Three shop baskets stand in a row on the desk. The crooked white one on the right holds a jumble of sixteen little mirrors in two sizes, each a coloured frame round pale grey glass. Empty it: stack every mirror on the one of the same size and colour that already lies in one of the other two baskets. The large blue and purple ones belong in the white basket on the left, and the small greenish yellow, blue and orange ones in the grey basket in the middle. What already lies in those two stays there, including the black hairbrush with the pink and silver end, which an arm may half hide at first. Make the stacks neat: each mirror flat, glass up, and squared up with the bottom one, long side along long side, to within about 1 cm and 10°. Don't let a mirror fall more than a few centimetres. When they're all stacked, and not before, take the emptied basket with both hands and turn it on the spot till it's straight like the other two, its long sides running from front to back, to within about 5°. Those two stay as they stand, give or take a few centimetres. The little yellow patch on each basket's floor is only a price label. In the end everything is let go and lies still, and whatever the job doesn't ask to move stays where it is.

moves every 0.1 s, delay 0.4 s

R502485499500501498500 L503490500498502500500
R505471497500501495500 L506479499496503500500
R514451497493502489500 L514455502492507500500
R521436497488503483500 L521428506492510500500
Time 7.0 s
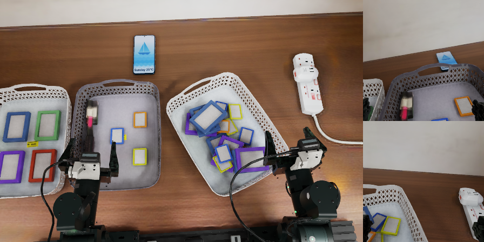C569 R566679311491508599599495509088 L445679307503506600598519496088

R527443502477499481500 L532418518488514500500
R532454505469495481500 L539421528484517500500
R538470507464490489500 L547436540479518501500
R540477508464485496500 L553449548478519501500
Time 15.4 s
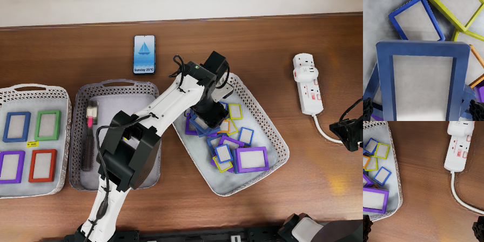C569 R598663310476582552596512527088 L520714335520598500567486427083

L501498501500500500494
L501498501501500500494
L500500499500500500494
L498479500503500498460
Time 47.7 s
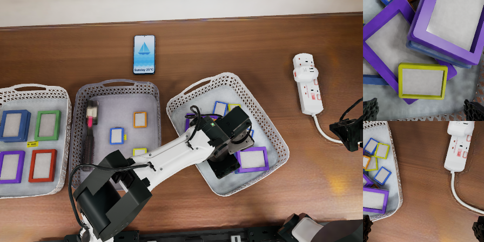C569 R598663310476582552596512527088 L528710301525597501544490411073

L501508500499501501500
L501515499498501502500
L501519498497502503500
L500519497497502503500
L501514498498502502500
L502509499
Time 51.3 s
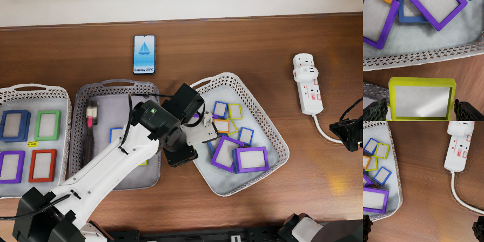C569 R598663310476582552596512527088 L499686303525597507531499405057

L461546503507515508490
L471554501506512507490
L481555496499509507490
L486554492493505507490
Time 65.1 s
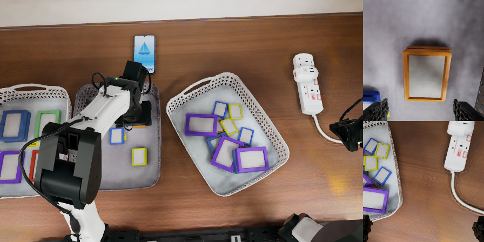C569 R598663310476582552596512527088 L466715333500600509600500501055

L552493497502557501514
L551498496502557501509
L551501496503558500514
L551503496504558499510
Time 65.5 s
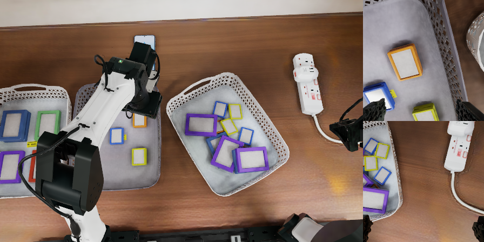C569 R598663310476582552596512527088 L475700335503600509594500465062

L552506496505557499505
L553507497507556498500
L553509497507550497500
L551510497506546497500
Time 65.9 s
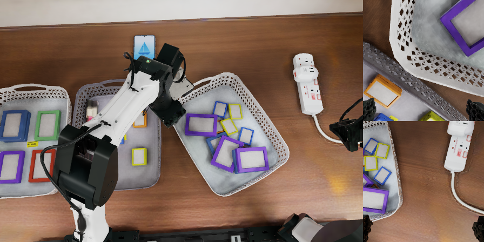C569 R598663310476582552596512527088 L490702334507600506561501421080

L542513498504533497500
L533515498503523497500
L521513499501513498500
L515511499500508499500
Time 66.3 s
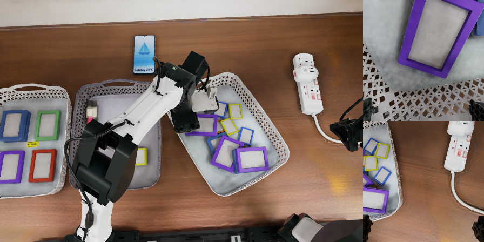C569 R598663310476582552596512527088 L505708332511599505514504401082

L511505499500506499500
L511500499501505499500
L511495500502505498500
L511494500502504498500
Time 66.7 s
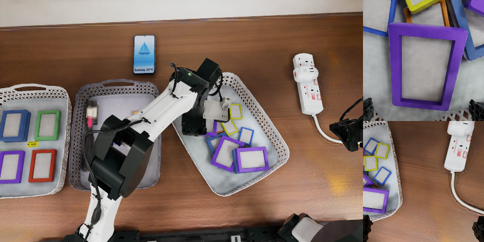C569 R598663310476582552596512527088 L512714332513599504494505400082

L511494500501504498500
L511494500501504498500
L509495499501503498500
L505498498
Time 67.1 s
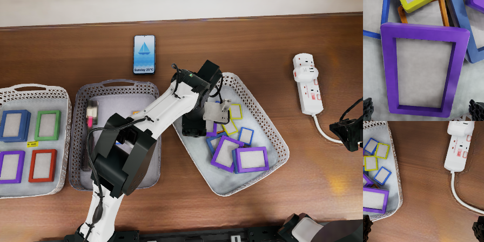C569 R598663310476582552596512527088 L512716332512599503493504400082

L502499499
hold
hold
hold
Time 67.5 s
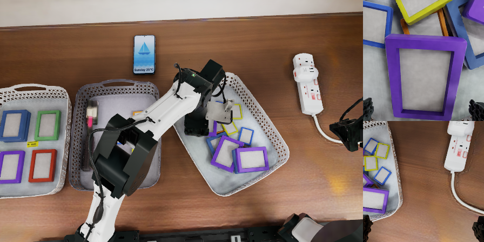C569 R598663310476582552596512527088 L514715332514599504490505401082

L500507501499500501500
L500514501
L499519501498500502500
L499521500497500502500
L498518499498500502500
L500513501
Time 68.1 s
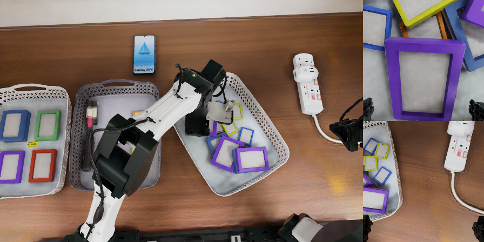C569 R598663310476582552596512527088 L515716332514599503489505401082

L500506501
L499505499
L498505499
L498505499
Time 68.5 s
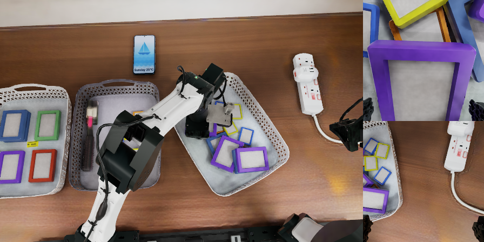C569 R598663310476582552596512527088 L515721332512599501489502401082

L498505499
L498505499
L498505498
L497504498
L497503498499500501476
L497503498499499501476
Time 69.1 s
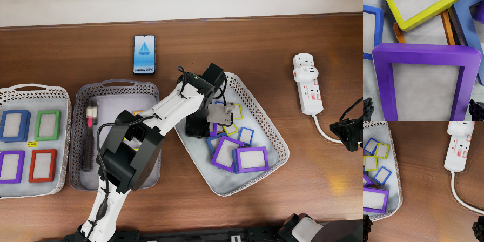C569 R598663310476582552596512527088 L515722332513599502489503401082

L497503498499500501489
L497503498499499501494
L497503498499499501494
L498503498499500501494
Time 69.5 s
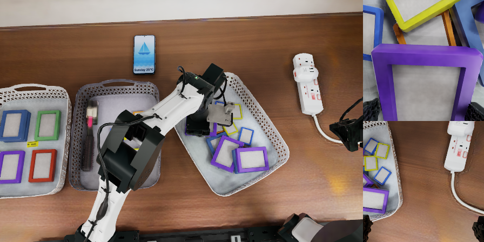C569 R598663310476582552596512527088 L515722333513599502489503401068

L499483499502500499460
L500464501505500496490
L496439499505497496490
L495413501506494496490
L487397504509489494490
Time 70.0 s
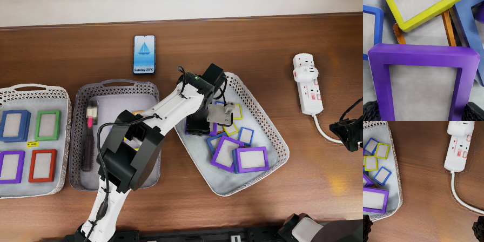C569 R598663310476582552596512527088 L515722333513599502489503401065

L479392508512485492490
L457409503510479494490
L439427501509475496490
L425450495507471498490
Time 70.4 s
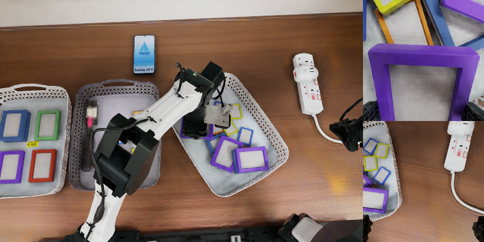C569 R598663310476582552596512527088 L512712327509600496490497400065

L417468487504470501490
L415479484503469502490
L415483484504468502490
L415486484505466503490
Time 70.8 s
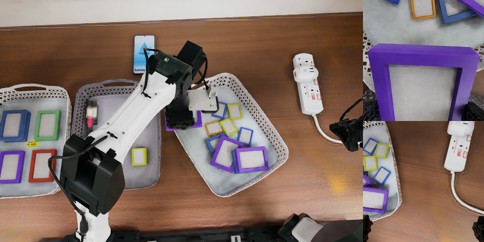C569 R598663310476582552596512527088 L498689326513599503510502401065

L416488485505466503490
L416491486506465504490
L415493486506466504490
L415495485506466505490
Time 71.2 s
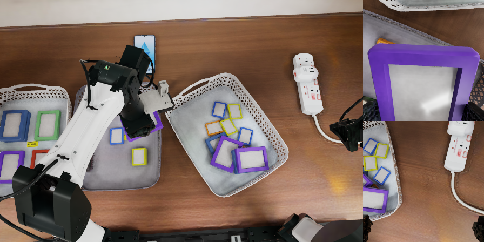C569 R598663310476582552596512527088 L470687320509600504542500409065

L415495484506467505490
L416501483504469505490
L416506483502470505490
L416507482502472505490
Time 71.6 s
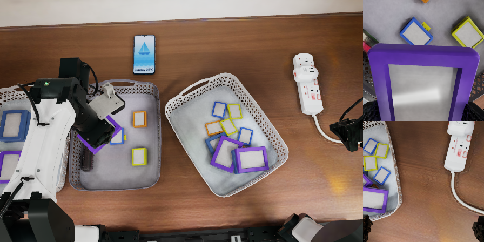C569 R598663310476582552596512527088 L442688314504600506574501433065

L416510481501474505490
L417512482502478505490
L417511484502480505490
L423511488503484506490
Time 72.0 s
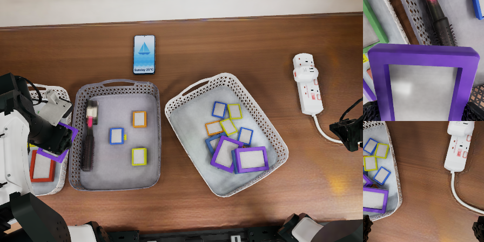C569 R598663310476582552596512527088 L414691309499600508594504465065

L429510491504487508490
L446513495503492506490
L459516497501495504490
L472513501500498503490
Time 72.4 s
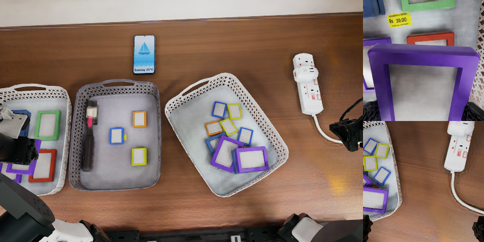C569 R598663310476582552596512527088 L388701301497600506600503493065

L480508503500499502490
L483496504501500504490
L482489504502500505490
L481485505503499507490
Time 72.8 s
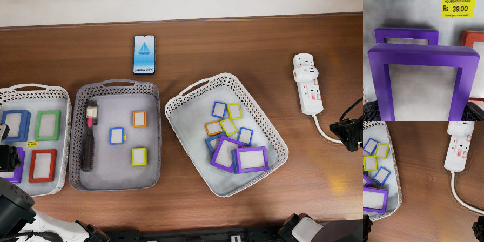C569 R598663310476582552596512527088 L375711298497600505600503503065

L482485505503499507490
L483486504502499506490
L484486504502499506490
L487488503502499505490
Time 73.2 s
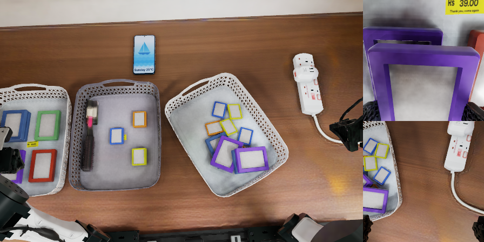C569 R598663310476582552596512527088 L374716298499600503600500503065

L492492501501500503490
L495494500
L497495501
L499496500
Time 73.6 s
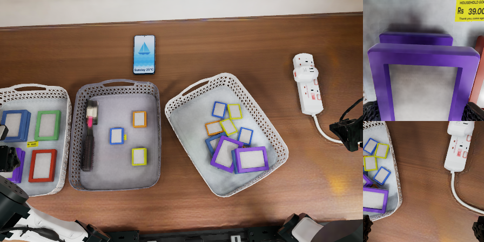C569 R598663310476582552596512527088 L372714299496600505600503503065

L499497501
L500497501
L500497501
L500497501
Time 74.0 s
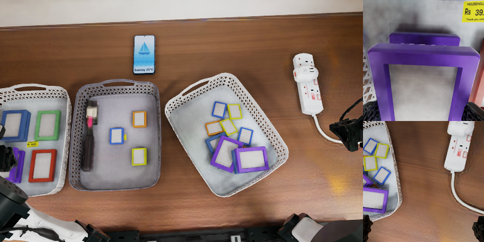C569 R598663310476582552596512527088 L370713299495600505600505503065

L500497500
L500497500
L500497501
L500498500
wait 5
L500508501499500499505
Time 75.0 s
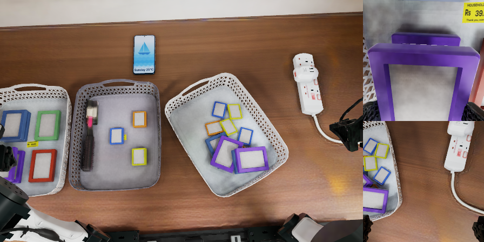C569 R598663310476582552596512527088 L370712299494600506600506503065

L499515502498500497500
L499521502498500497500
L499526501497500496500
L502528499496500494500
L504526498496500494500
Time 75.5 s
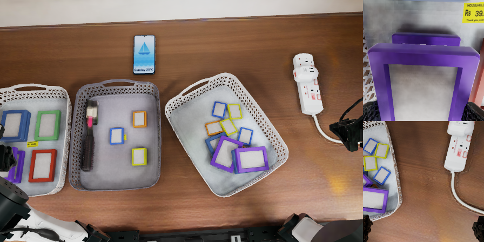C569 R598663310476582552596512527088 L370712299494600506600506503065

L502520499497500495500
L502516499497500497500
L501515499497500497500
L502515499497500497500
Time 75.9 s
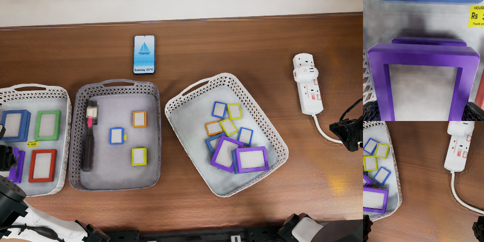C569 R598663310476582552596512527088 L369715300495600505600505503065

L502515499498500497500
L502515499498500497500
L503512499498500497500
L502507499
L500485501502500502518
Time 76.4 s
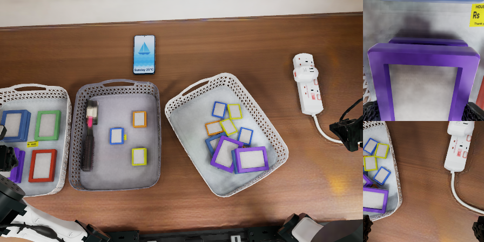C569 R598663310476582552596512527088 L369716300496600505600504503065

L499464502505499506518
L510454505505501506511
L520447509504502505500
L543456515502506501500
